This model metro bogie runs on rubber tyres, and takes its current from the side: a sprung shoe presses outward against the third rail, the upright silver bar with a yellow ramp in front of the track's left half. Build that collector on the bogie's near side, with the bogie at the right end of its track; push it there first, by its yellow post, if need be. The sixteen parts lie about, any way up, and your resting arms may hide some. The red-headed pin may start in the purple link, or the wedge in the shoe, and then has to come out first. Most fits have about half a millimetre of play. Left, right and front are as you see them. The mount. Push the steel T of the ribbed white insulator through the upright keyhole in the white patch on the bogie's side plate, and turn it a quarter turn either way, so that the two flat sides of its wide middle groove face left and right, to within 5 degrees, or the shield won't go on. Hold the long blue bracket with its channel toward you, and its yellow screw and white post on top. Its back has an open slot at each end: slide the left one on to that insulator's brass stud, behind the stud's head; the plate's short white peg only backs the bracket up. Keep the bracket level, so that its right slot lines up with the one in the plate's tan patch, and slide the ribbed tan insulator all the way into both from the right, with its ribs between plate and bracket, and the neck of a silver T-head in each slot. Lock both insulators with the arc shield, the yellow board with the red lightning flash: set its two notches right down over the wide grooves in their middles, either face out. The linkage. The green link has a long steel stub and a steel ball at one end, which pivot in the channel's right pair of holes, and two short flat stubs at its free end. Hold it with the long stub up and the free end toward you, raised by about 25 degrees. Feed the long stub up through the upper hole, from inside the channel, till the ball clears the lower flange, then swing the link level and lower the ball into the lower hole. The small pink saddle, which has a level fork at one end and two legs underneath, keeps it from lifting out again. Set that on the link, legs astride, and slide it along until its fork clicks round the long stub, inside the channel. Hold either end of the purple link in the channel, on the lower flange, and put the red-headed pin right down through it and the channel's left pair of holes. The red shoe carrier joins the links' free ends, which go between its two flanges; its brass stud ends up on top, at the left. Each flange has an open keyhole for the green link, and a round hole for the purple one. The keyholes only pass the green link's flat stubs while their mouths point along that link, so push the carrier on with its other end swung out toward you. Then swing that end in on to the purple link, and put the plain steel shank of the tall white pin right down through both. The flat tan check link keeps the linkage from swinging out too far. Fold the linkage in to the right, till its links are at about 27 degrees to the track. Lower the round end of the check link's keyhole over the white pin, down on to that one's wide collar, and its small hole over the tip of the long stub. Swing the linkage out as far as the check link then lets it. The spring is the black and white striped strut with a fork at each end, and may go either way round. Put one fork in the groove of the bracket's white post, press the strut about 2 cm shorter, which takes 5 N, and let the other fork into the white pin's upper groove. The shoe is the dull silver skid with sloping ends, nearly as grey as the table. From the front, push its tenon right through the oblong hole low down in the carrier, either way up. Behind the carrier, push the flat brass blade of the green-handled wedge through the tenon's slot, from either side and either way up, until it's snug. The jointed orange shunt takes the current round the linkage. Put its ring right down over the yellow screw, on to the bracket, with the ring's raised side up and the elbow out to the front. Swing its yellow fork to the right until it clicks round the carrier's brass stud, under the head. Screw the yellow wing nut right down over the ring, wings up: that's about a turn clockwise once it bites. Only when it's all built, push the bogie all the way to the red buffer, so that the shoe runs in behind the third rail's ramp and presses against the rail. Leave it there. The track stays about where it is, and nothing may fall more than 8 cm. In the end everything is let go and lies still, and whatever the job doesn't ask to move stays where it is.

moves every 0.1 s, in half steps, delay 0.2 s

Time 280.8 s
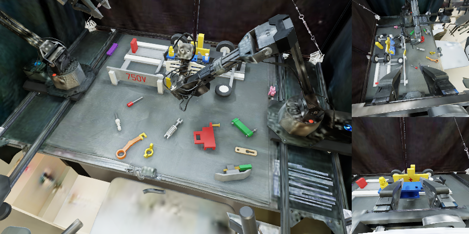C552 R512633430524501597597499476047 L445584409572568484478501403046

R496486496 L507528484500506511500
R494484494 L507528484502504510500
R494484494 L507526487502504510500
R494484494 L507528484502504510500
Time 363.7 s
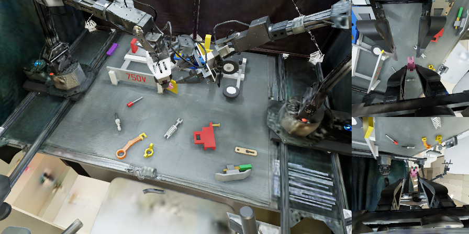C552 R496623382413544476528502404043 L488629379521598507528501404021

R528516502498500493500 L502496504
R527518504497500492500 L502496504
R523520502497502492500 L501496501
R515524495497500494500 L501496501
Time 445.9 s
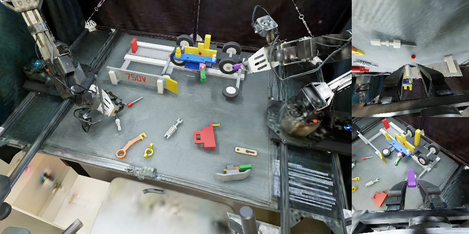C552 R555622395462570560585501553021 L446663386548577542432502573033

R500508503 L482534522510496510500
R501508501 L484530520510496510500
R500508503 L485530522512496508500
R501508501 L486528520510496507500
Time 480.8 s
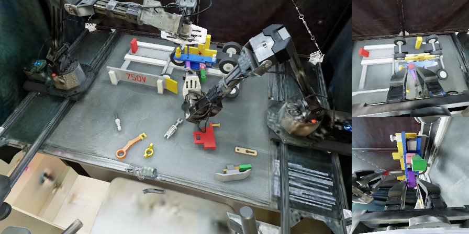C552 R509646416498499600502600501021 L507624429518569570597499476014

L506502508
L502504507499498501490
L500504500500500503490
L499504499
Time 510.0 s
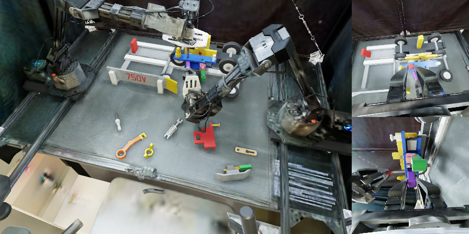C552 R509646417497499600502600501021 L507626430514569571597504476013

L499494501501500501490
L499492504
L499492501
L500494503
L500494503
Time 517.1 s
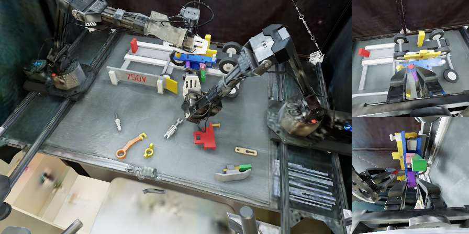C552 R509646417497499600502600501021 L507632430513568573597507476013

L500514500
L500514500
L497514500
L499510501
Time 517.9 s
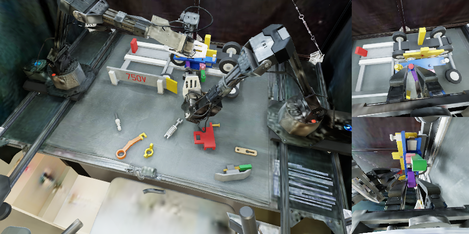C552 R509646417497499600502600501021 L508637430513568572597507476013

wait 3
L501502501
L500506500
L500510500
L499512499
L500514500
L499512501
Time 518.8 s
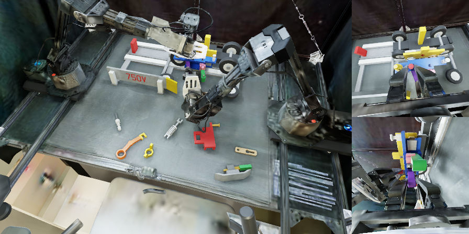C552 R509646417497499600502600501021 L508638430513568572597507476013

L499510501
L500508500
L499506501
L499506501
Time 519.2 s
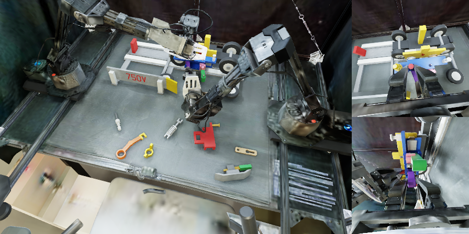C552 R509646417497499600502600501021 L508639430514568572597506476013

L500504500
L500504500
L499504501
L499504501
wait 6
L503498497501500499514
L506494494500500497513
L504478487498500496509
L502460477497502494500
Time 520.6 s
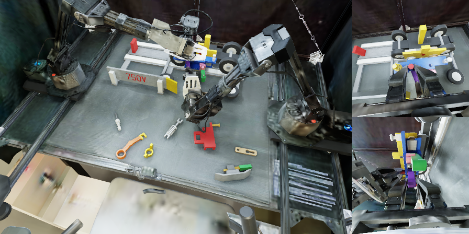C552 R509646417497499600502600501021 L508640430513567573597506476024

L501448467497502494500
L499442458497502494500
L499444452497504494500
L498444456497504494500
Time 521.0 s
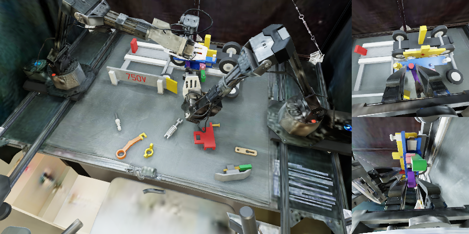C552 R509646417497499600502600501021 L507637428512567573597507478025

L498460470
L498474484500502497500
L498484490
L498488493500502500500
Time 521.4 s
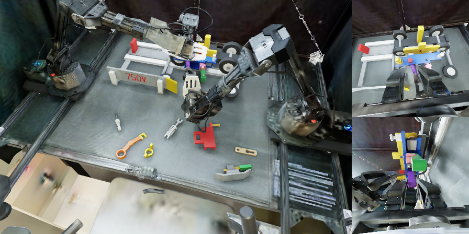C552 R509646417497499600502600501021 L507634424513567573597506477025

L498492493
L498490493
L498490493
L498492490
L498490493
L498490493
L500490492
L500490492
L498490493
L500490492
L500490492
L500490492
L500488492
L500490492
L500490494
L500492497
L500492500
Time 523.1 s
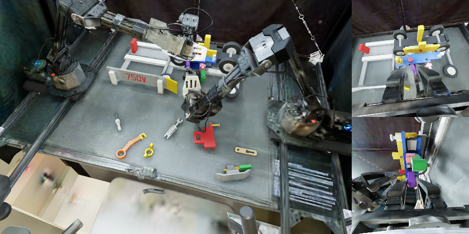C552 R509646417497499600502600501021 L506634423513567573597507476025

L501490499
L501492499
L501492499
L501492499
L501492499
L501492499
L500490500
L500494500
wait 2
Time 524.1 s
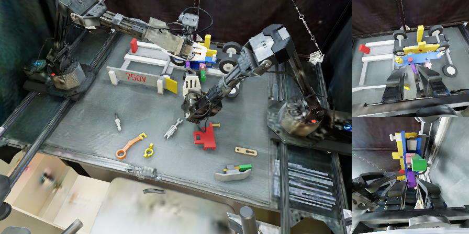C552 R509646417497499600502600501021 L506633423513567573597507476025

hold
R501498499
R504498496500502497490
R504496496501502499524
R504496498501502499524
R501496499500500500517
hold
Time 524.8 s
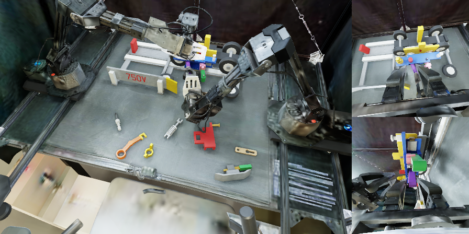C552 R509646417498499600503600501042 L506633423513567573597507476025

hold
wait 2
R498496482
R492496468500498503500
R493496458
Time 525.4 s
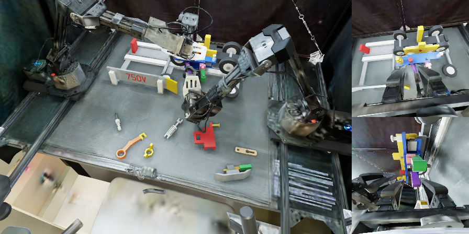C552 R509646416498499600503600501043 L506633423513567573597507476025

R495494459
R496496466
R497496475
R497496477
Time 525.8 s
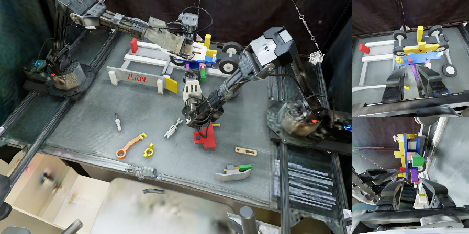C552 R509646410497499600503600501043 L506633423514567573597507476025

R497498480
R495498482
R498494493
R503490503500502503500
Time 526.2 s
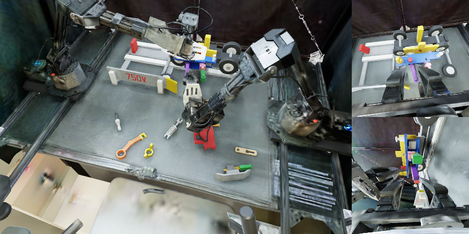C552 R509646406497499600503600501043 L506633423514567573597507476025

R503492503
R503492503
R501496501
R503498503
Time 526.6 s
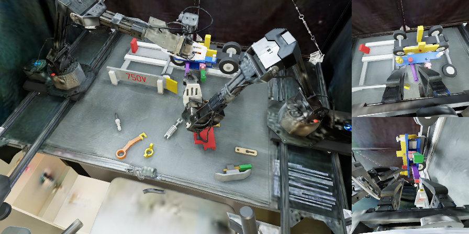C552 R509645406497499600502600501043 L506633423514567573597507476025

R502498504
R503498503
hold
hold
R502496504
R503498503
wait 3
R507496490489508517511 L490482493503512494521
R511494477478512534511 L478464488507526490521
R512492459466516550506 L456458480510544487511
R513494443459516558500 L439466475512556487500
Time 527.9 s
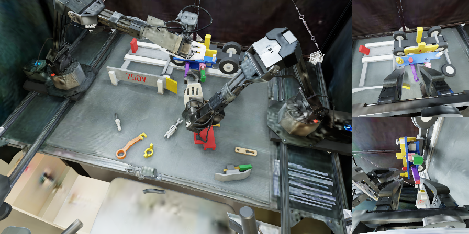C552 R511644405503507600489599493053 L504628422523565572594503467044

R514498430455520559500 L422486472511564488500
R514500422453522558500 L410504473510566493500
R515502415452524556500 L399528476510566498500
R515504412452524556500 L395544474507564501500
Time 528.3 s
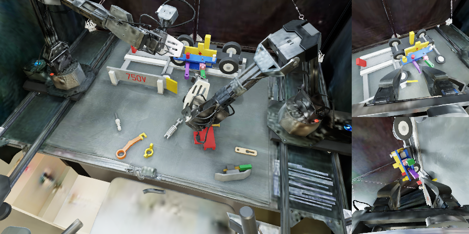C552 R515644395509531595458587475054 L493623418551559563578498438045

R513510408450526555500 L412552480506550506500
R513514402450528552500 L433548486506538506500
R514522398452530548500 L462538497506520506500
R519528393450532544500 L480526503503508506500
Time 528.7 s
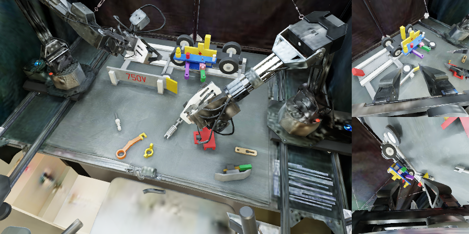C552 R519645380509559580427559465054 L478626414570556544555498416045

R520534389449532542500 L490524504503502506500
R518536388449534545500 L493524504504500507500
R520534381449538539500 L494526506504500507500
R522528375448540534500 L494526503504500507500
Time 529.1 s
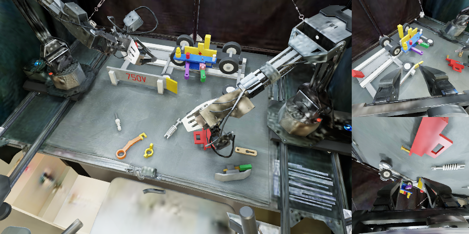C552 R522650362503582558408525470054 L476627414572556542552497415045

R521526385451540525500 L494526503504500507500
R521524393455538521500 L496524504504500507500
R511542442472526509500 L494526503504500507500
R505560480487514502500 L494526503504500507500
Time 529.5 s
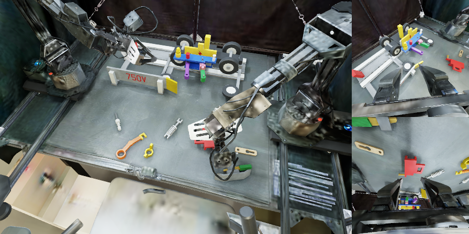C552 R525654343498595532400501490054 L476627414572556542552497414045

R500538494493506502500 L496524504504500507500
R498510493496502504500 L494526503504500507500
R500500492 L494526503504500507500
R498498490 L496524504504500507500
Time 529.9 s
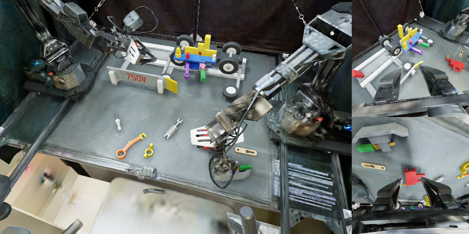C552 R526659340497596526400498494054 L476627414572556542552497415045

R500502492 L496524504504500507500
R498502493 L494526503504500507500
R498504493 L496524504504500507500
R498504493 L494526503504500507500
R500504492 L494526503504500507500
R498504493 L494526503504500507500
R498504493 L494526503504500507500
R500504494 L494526503504500507500
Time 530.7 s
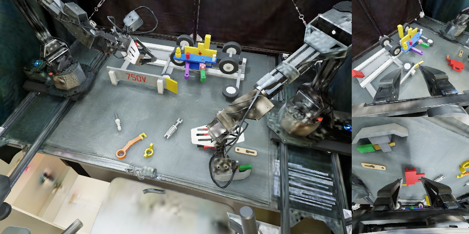C552 R526658340496596526400497495054 L476627414572556542552497414045

R500504494 L494526503504500507500
R498502493 L494524503504500507500
R498504493 L494526503504500507500
R501506496 L494526503504500507500
R500504497 L494526503504500507500
L494524503504500507500
R501504499 L494526503504500507500
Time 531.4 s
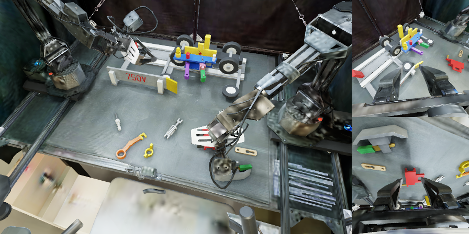C552 R526658339496597525400497495054 L476627414572555542552497415045

L494526503504500507500
L494526503504500507500
L494524503504500507500
L494526503504500507500
L494526503504500507500
L496524502504500507500
L494526503504500507500
R502524507503502497500 L494526503504500507500
R500540514504502496500 L494526503504500507500
R500536514 L494526503504500507500
R499532516 L494526503504500507500
R499532516 L494526503504500507500
R498530517 L494526503503500508500
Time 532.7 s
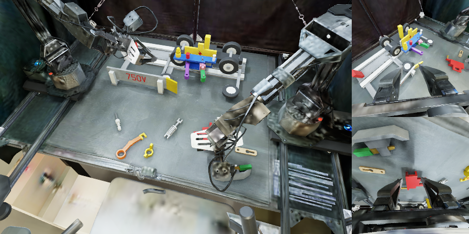C552 R526664340497596527400499495054 L476627414572555542552497415045

R498524514 L494526503503500508500
R498520514 L494524503504500507500
R499518513501502499500 L497520503504500507500
R499506507501500501500 L496522502504500507500
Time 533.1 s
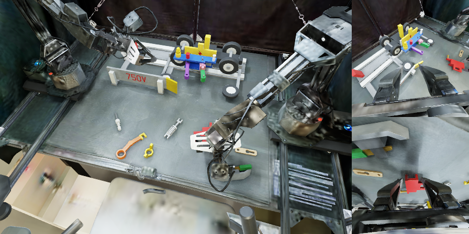C552 R526669341497596527400499495054 L476627414572556542552497415045

R497494503 L497522503504500507500
R494490500 L497520500503500506500
R496492502 L499520501503500506500
R494492500 L497520503503500506500
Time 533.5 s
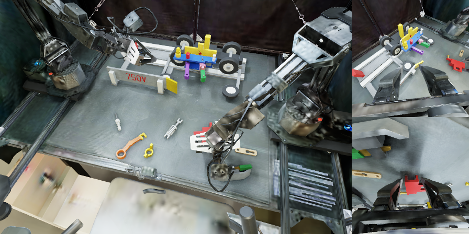C552 R526670342498596527400499495054 L476627414572556542552497415045

R493492502 L499520501504500507500
R493492499 L499520501504500507500
R493492499 L497520503503500506500
R494492500 L497518500503502506500
R493492502 L499518501504500504500
R493492499 L499518501504500504500
R493492499 L497518500503502506500
R492492500 L496520502504500507500
R494494500 L497520503504500507500
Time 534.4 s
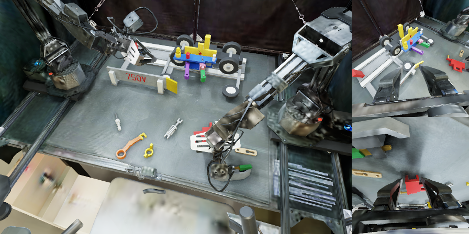C552 R527670342498596527400499495054 L476627414572556542552497415045

R493492499 L497518503504500507500
R490486499499500504500 L499520501503500506500
R490482499497500506500 L499518501503500506500
R490482499497500506500 L499518501503500506500
R491486497 L497518500503500506500
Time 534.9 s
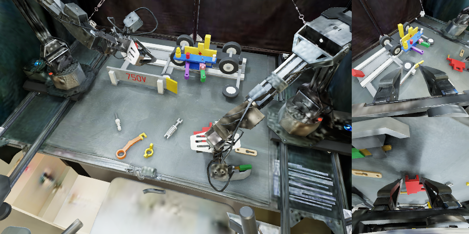C552 R526669342497596527400499495054 L475627414571556542552498415045

R494494500 L497520503503500506500
R496500502500500500500 L499518501503500506500
R497498503 L499518501503500506500
R497498503 L499518501503500506500
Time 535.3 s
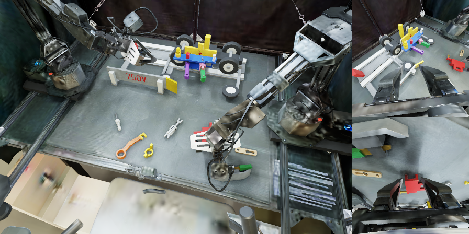C552 R526669342497596527400498495054 L475627414571556542552497415045

R497498503 L499518501503500506500
R496498502 L499518501503500506500
R497498503 L499520501503500506500
R494498503 L499518501503500506500
R496498502 L499518501503500506500
R496498502 L499518501503500506500
R494496503 L499518501503500506500
R496496502 L499518501503500506500
R496498502 L499518501503502506500
R494498503 L499518501503500506500
R494498503 L497518503504500504500
R496498502 L497518503504500504500
R496498502500500500471 L497518503504500507500
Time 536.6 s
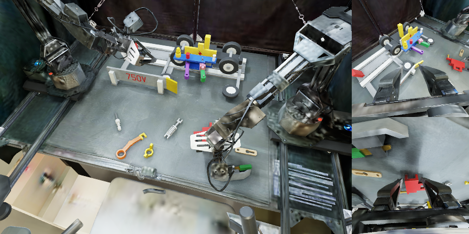C552 R526669342497596527400498495054 L476627414572556542552497415045

R494496503500500500471 L497518503503500506500
R496498502500500500483 L499518501503500506500
R494498503500500500488 L499518501503500506500
R494498503500500500487 L497518503503500506500
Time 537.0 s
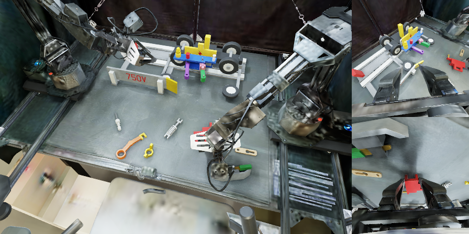C552 R526669342497596527400498495038 L475628414571556542552498415045

R494496503500500500487 L499516501
R496498502 L499518501503500506500
R496498502 L497518503503500506500
R494498500 L497518503503500506500
R494498503 L499518501503500506500
R494496503 L497518503503500506500
R494498503 L497516503
R494498503 L499516501503500506500
R494498503 L499516501503500506500
R494498500 L497516503504500504500
R494498500 L499516501504500504500
R494498503 L500516503503500506500
R494498503 L499518501503500506500
R494498503 L499518501503500506500
R493472502500500503490 L507532479493480507483
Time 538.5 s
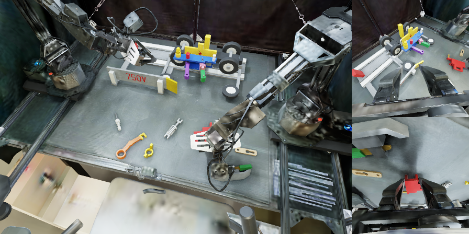C552 R526669342497596527400498495038 L475628414571556542552498415045

R494446500499500504490 L519544457482462508483
R490424513499512510490 L517550430472444506490
R491420521499524516490 L506552418470434505500
R494428538499540524490 L489558404470428508500
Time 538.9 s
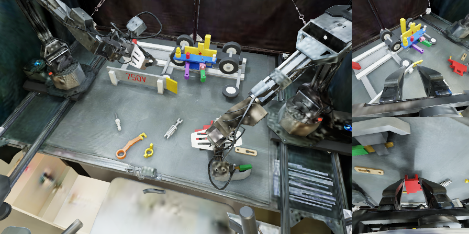C552 R527663342497596527400498497038 L477632408561562549568490427028

R496434548499552530490 L475564393472426509500
R503442555501554531490 L458570385479428513500
R510450559502556530490 L443572380483430515500
R513452559501554531490 L432570380489434517500
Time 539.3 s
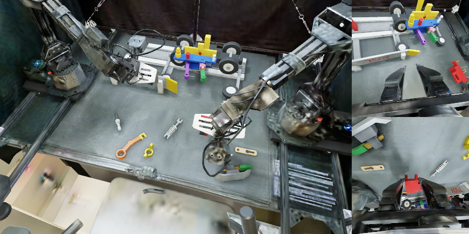C552 R527653349491595529405483526038 L474642391534574558593482468028

R513454559501556531490 L423568380495438520500
R516456559501556531490 L417562385499442521500
R517458558501556531490 L408558388503448523500
R517458558499554533490 L406552402506454522500
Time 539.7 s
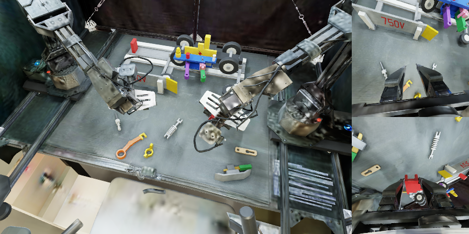C552 R530645358484593533425467557038 L462653370504579561599489509028

R521462556498554531490 L407550415509460522500
R521464556498554534490 L433544463509474517500
R523466555498554534490 L459542508506486511500
R523466555498552534490 L479526516500494506500
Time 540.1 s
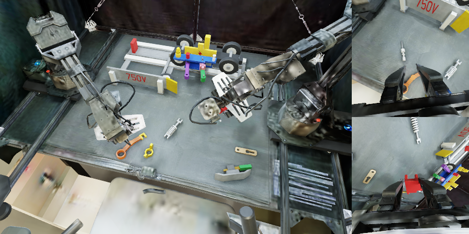C552 R534639366478590538457456579038 L447661355481576562595498532028

R524468553498552534490 L488516513
R525470555497552535490 L492502506
R525472555497552535490 L494498506
R525474552495552534490 L494500506
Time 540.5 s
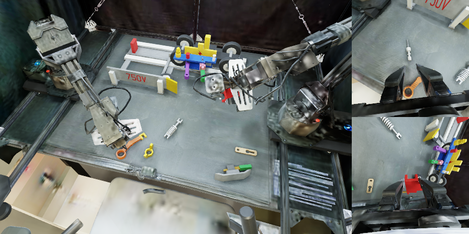C552 R539633375472585543500455589038 L445664356478575562594499534028

R525474552497552535490 L496500507
R528476552497552535490 L494498506
R528476552495550537490 L496498504
R528478549495550537490 L494500506
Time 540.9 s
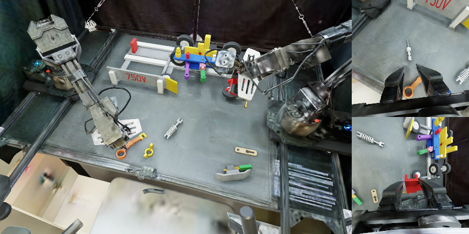C552 R544629382468582548534462586038 L445664356478575562594499534028

R529480547495550537490 L494500506
R531482546495548537490 L494500506
R529482547497548538490 L497498506
R531484546495546537490 L497498506
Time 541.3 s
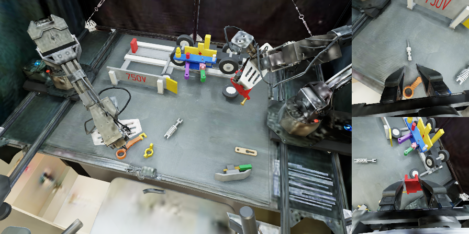C552 R549626389465577554566480572038 L445665356478575562594499534028

R529486545497544535490 L494500506
R518490531499526521490 L497498506
R507494515503510508490 L496498504
R500496508 L494498506
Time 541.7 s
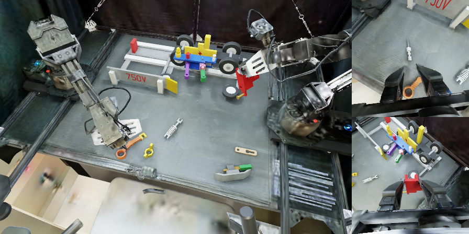C552 R555623395463572559585500553038 L445665356478575562594499534028

R499496507 L494500506
R497498506 L496498504
R497498506 L494498506
R496498507 L494500506
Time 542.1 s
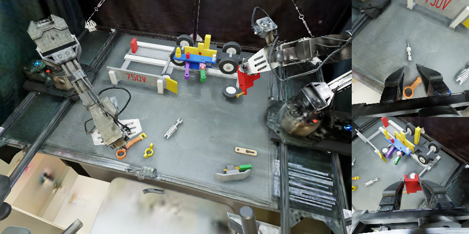C552 R555623395463571559585501552038 L445665356478575562594499534028

R497498506 L496498504
R497498506 L496498504
R497500506 L496498504
R494498506 L496498504
R494498506 L496498504
R497498506 L497498506
R497498506 L497498506
R496498504 L500498506
R494498506 L500498503
R494498506
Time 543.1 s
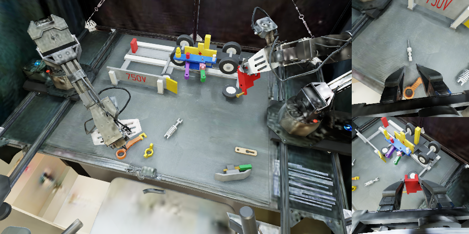C552 R555623395463571559585501552038 L445665357477575562594500534028

R494498506 L501496501
R497500506
R497498506
R497498506
R499500504
R497500503
